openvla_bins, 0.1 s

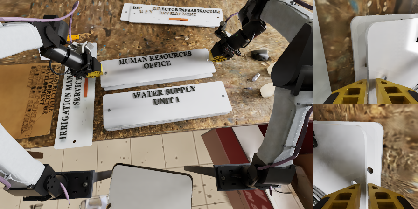R 236 -194 629, -57 39 72, 81 11 58, 8. L -227 -127 594, 54 22 81, 82 -35 -45, 9. Camera 554, 2 -36 -93

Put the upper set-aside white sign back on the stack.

129 129 120 128 128 128 21 129 129 120 128 128 128 20
